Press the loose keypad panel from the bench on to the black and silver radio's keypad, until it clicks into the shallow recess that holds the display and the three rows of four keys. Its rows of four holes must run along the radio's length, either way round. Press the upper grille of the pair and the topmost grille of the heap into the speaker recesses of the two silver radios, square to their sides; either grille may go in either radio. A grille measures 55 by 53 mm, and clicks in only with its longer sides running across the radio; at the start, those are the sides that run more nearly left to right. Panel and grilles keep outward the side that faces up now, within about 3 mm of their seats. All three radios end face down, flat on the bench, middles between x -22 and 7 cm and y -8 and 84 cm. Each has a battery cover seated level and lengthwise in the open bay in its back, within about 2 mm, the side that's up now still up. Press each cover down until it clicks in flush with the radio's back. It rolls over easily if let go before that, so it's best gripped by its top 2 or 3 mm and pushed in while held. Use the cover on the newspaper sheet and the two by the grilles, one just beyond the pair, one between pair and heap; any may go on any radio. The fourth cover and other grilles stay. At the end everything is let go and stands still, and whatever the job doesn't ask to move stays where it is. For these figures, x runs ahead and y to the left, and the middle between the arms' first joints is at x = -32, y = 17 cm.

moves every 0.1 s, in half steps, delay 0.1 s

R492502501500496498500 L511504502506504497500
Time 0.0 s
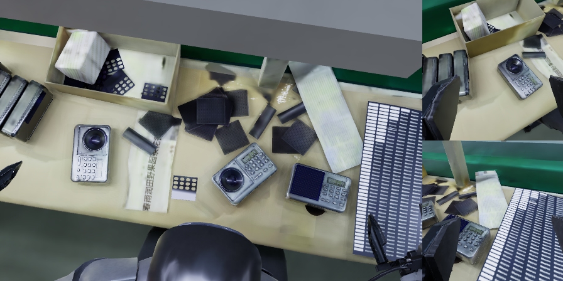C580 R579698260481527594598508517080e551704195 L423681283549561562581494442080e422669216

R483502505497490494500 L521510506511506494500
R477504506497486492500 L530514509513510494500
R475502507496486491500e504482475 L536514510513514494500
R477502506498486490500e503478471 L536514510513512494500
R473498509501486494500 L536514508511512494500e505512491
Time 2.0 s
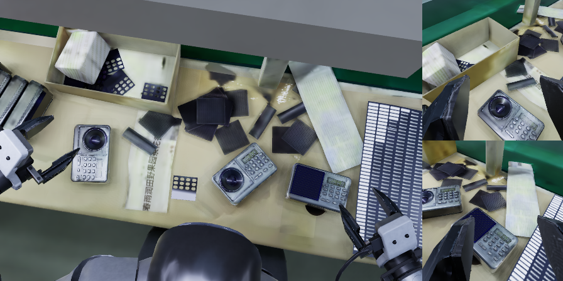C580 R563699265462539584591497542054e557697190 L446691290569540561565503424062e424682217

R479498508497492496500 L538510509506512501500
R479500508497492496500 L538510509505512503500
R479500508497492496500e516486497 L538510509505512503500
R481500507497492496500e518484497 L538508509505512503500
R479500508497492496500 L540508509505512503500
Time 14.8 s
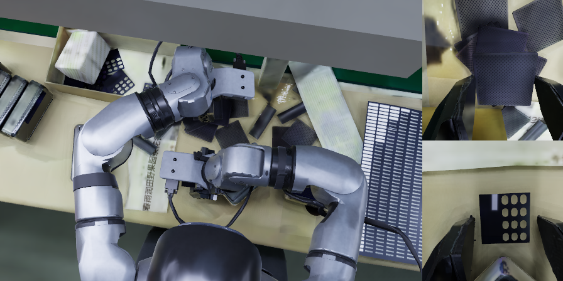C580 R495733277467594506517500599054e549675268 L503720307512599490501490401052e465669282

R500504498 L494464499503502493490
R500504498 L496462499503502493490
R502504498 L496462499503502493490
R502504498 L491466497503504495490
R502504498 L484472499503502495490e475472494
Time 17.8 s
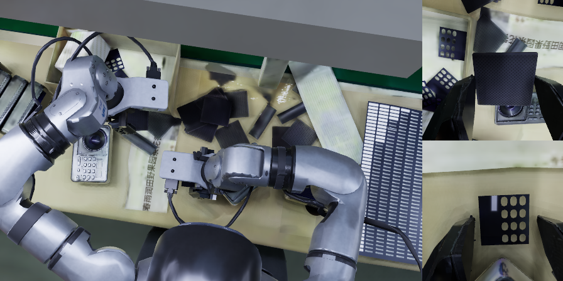C580 R495733277466594506517499599054e549675268 L470707299520598492501492400052e434657266

R502504498 L472508493
R501504496 L472510493
R501504496 L471510495
R501504496 L481506497
R501504496 L483508497
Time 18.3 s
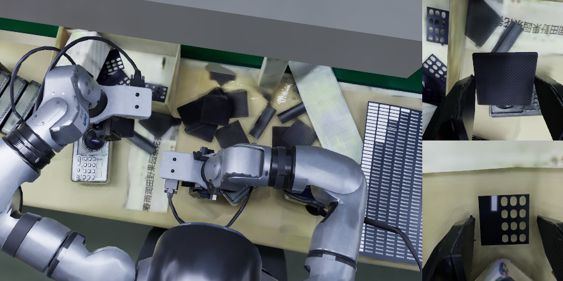C580 R495733277466594506517499599054e549675268 L464709297520598492500492400052e430658261

R501504496 L479510496504500499490
R502504498 L472514493
R502504498 L472514493
R501504496 L474514492504502501490
R501504496 L474514492
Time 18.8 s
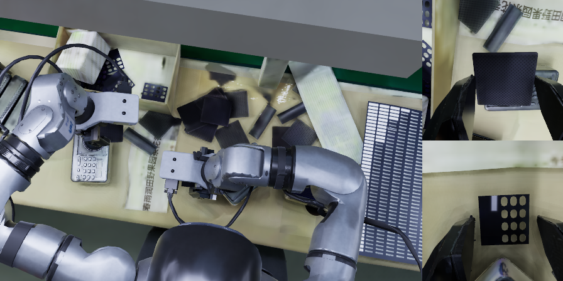C580 R495733277466594506517499599054e549675268 L458711295520598494501493400052e428658257

R501504496 L475514494
R501504496 L481510495
R502504498 L485512497502504502490
R501504496 L486514499
R501504496 L486516499
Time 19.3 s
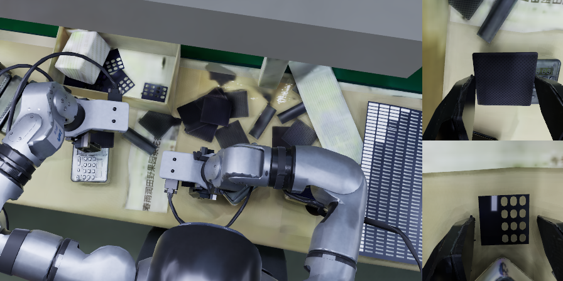C580 R495733277466594506517499599054e549675268 L454714293519598494500494400052e427658254

R502504498 L486514499504502501490
R501504496 L486512500
R501504496 L488512500
R501504496 L491512497
R502504498 L489510498502502502490
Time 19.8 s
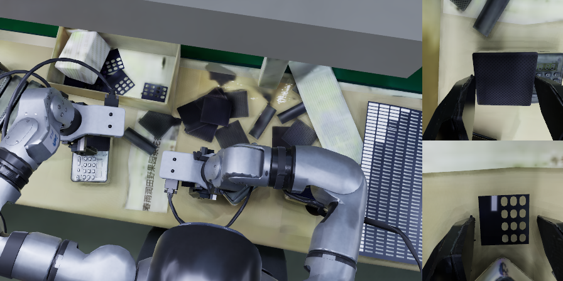C580 R495733277466594506517499599054e549675268 L452716292519598495498496400052e426658252

R502504498 L490510500
R501504496 L490510500
R501504496 L489510498
R501504496 L488510500502500502490
R501504496 L488510500
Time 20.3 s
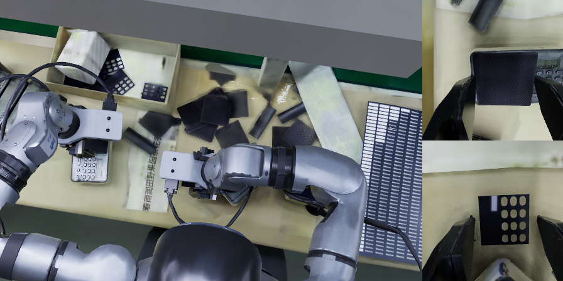C580 R495733277466594506517499599054e549675268 L451718291518598496497496400052e426658251

R501504496 L488510500
R502504498 L488510500504500501490
R502504498 L488510500
R501504496 L490508500
R501504496 L496506499
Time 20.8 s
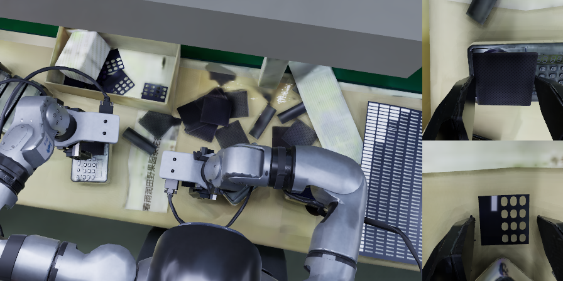C580 R495733277466594506517499599054e549675268 L449720291518598497497498400052e425658251

R501504496 L496502499
R501504496 L496502499
R501504496 L496502501
R501504496 L496502501
R501504496
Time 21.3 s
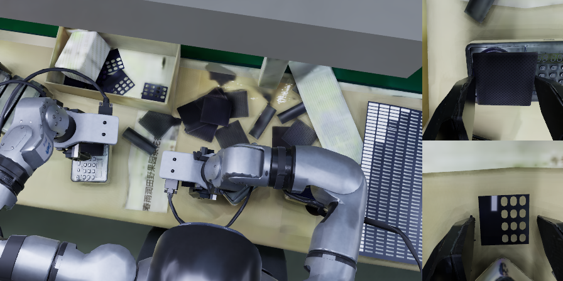C580 R495733277466594506517499599054e549675268 L448721291518598497497498400052e425658250

R502504498
R502504498
R501504496
R501504496
R501504496
